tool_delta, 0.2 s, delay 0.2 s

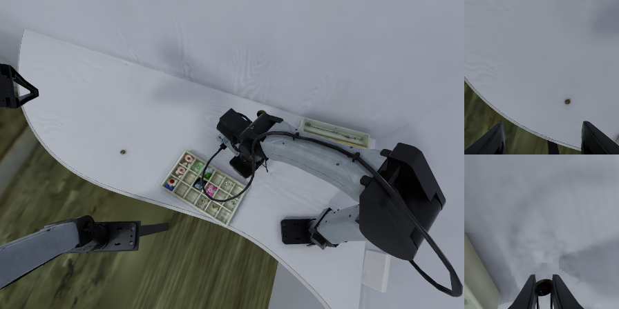R 90 628 155, 2 100 -2, 69 0 72, 12. L -373 360 222, -1 89 45, 100 0 2, 54. Camera 668, 7 95 29, 100 -7 0

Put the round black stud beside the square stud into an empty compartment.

R478450474500502481497 L500500500500500500501
